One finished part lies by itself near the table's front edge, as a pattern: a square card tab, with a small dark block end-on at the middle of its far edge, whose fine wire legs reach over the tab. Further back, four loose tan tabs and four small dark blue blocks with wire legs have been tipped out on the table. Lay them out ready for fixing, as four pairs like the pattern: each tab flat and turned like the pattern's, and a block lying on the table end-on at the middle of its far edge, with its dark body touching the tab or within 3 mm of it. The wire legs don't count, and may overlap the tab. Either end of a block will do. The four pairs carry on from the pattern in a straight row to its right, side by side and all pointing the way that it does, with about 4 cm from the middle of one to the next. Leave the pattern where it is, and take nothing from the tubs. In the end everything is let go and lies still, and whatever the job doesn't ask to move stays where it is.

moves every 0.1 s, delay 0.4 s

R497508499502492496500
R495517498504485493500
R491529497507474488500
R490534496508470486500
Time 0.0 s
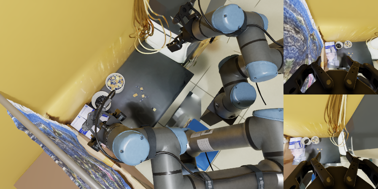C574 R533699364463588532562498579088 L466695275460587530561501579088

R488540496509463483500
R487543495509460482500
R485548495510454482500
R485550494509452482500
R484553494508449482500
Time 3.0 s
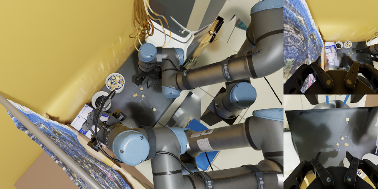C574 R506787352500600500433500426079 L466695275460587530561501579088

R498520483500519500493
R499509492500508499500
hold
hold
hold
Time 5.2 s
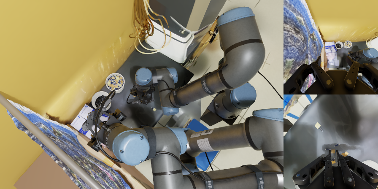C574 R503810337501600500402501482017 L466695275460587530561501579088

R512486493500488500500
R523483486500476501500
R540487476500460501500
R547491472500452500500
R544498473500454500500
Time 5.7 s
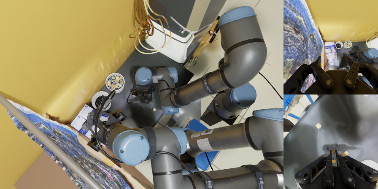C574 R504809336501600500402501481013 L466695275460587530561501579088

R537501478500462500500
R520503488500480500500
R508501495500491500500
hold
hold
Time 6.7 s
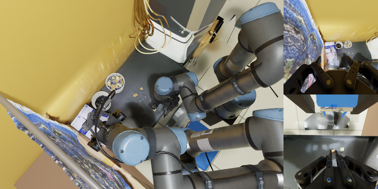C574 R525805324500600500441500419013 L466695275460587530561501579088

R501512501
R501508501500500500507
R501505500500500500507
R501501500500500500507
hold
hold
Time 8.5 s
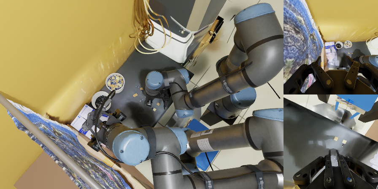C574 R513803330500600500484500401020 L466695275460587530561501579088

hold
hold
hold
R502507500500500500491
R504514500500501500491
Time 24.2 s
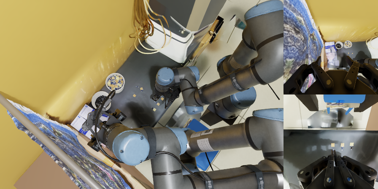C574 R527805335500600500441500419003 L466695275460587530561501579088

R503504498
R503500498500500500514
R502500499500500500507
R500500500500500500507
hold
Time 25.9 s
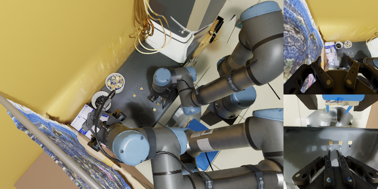C574 R522805334500600500442500418025 L466695275460587530561501579088

R458504503500498500500
R479503502
R491501501
hold
hold
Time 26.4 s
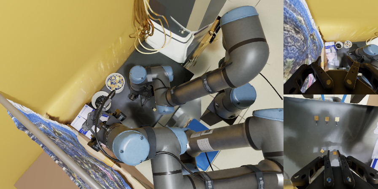C574 R495803335500600500447500415027 L466695275460587530561501579088

hold
R500507501500500500494
R500514500500500500494
R500519500500500500494
R501517500
R500512500
R500507500
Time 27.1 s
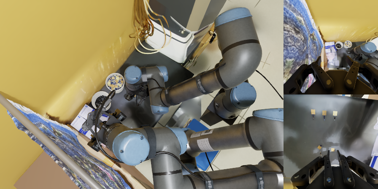C574 R491805336500600500447500415024 L466695275460587530561501579088

R500503500
hold
hold
hold
R500501500500500500492
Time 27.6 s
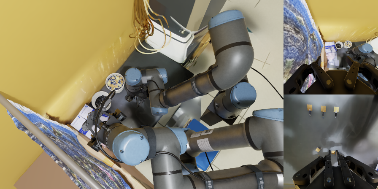C574 R491810336500600500447500415021 L466695275460587530561501579088

R500501500500500500492
R500500500500500500492
hold
R500495500
R500491500
R511487501
R521487501
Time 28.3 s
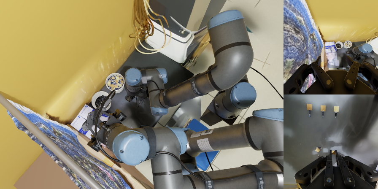C574 R491811336500600500447500415013 L466695275460587530561501579088

R542488502500502500500
R552489503500503500500
R564492504500504501500
R567494504500503501500
R566499504500503501500
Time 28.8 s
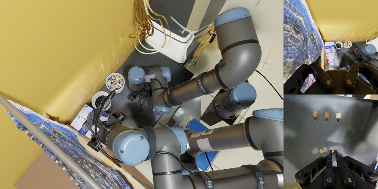C574 R498806337501600500447500415013 L466695275460587530561501579088

R562500504500503500500
R548502503
R538502502
R518501501
R508500500
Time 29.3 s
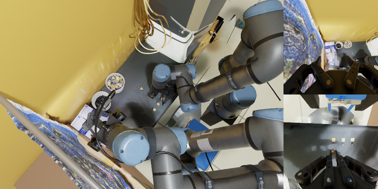C574 R526804338500600500443500418013 L466695275460587530561501579088

hold
hold
R499506499
R499512500
R499515500
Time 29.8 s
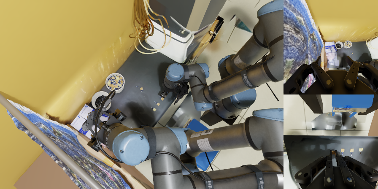C574 R538805339500600500442500419013 L466695275460587530561501579088

R500512500
R500507500500501500507
R501504500500501500507
R500501500500501500507
hold
hold
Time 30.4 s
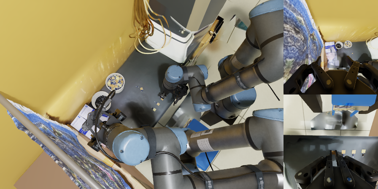C574 R538810339500600500442500419013 L466695275460587530561501579088

hold
R500495500
R500491500
R488486503500498500500
R476485505500496500500
R457485510500493500500
R448488513500491500500
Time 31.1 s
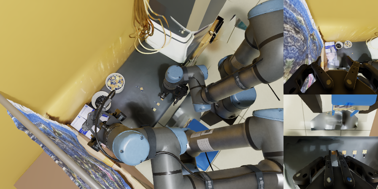C574 R538810339500600500441500419020 L466695275460587530561501579088

R437492517500489500500
R434495518500489500500
R435499517500489500500
R438501516500490500500
R452503513500491500500
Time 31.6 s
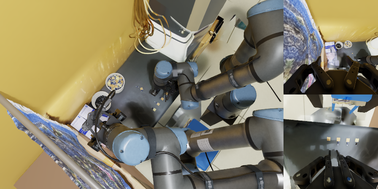C574 R522803343500600500449500414020 L466695275460587530561501579088

R462503510500494500500
R482502505500497500500
R492501502
hold
hold
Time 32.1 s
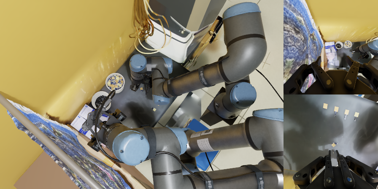C574 R495803350500600500463500407020 L466695275460587530561501579088

hold
R502507500500500500491
R504514499500500500491
R504518499500500500491
R502517499
R501512499
R501508499
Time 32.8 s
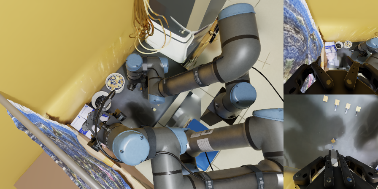C574 R492805350500600500465500407016 L466695275460587530561501579088

R501503499
hold
hold
hold
hold
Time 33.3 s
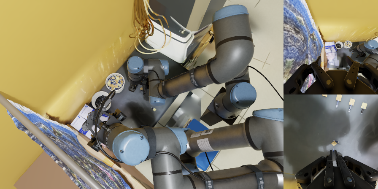C574 R493810350500600500464500407011 L466695275460587530561501579088

R500500500500500500493
R500500500500500500493
R500500500500500500490
hold
R500495500
R500491500
R509487498500501500500
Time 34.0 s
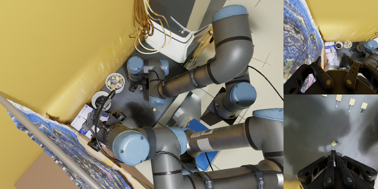C574 R493811350500600500464500407004 L466695275460587530561501579088

R518487496500503500500
R535488493500507500498
R545489492500509500498
R554491490500511501498
R557494489500511501498
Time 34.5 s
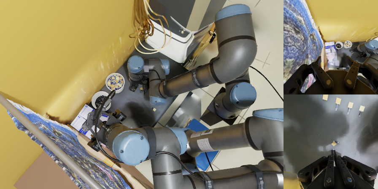C574 R495808350500600500464500407003 L466695275460587530561501579088

R556498489500511501498
R553501489500510500498
R541502492500508500498
R532502493500507500498
R516501497500504500498
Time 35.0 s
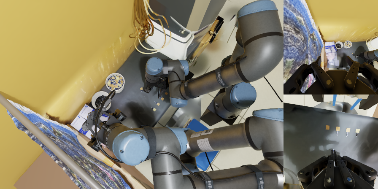C574 R520804345500600500449500414003 L466695275460587530561501579088

R507500498
hold
hold
R499505500
R499511500
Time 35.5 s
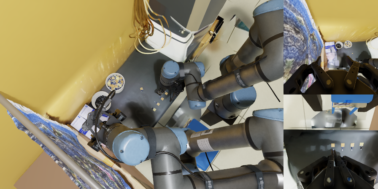C574 R533805343500600500441500419003 L466695275460587530561501579088

R500515500
R501514500
R502508499
R503503498
R502500498500500500514
R501500499500500500507
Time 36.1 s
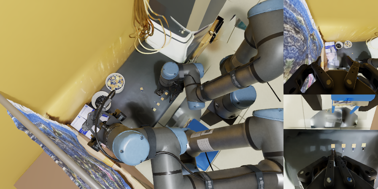C574 R533809343500600500441500419003 L466695275460587530561501579088

R500500500500500500507
hold
hold
hold
R500496500
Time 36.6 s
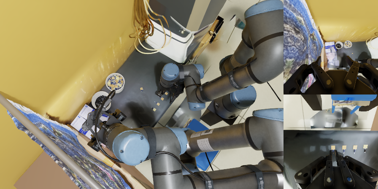C574 R534810342500600500441500419012 L466695275460587530561501579088

R500491500
R488485502500506501518
R476482504500513501518
R457483508500523500517
R448487510500529500500
R441494511500533500500
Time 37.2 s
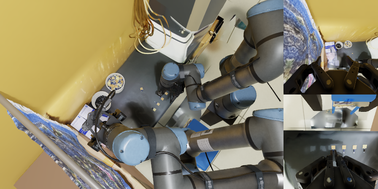C574 R534808342501600500440501420009 L466695275460587530561501579088

R442498511500533500500
R451502509500527500500
R461503507500521500500
R481503504500511500500
R491501502500505500500
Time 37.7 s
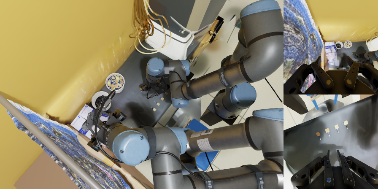C574 R513803346500600500414500449027 L466695275460587530561501579088

hold
hold
hold
R500507501500500500493
R500514501500500500493
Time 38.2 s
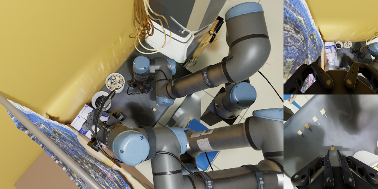C574 R501804348500600500404500471027 L466695275460587530561501579088

R501519500500500500494
R501517500
R501511500
R500506500
R500502500
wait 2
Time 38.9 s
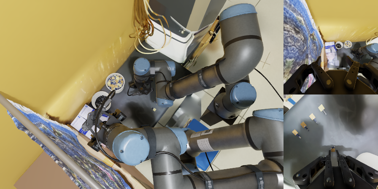C574 R501810348500600500404500471020 L466695275460587530561501579088

hold
R500501500500500500492
R500501500500500500492
R500500500500500500493
hold
R500495500
R500491500
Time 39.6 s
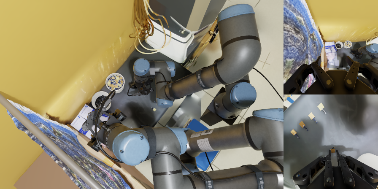C574 R501810348500600500404500471013 L466695275460587530561501579088

R500482500
R499477500
R498483500
R498492500
hold
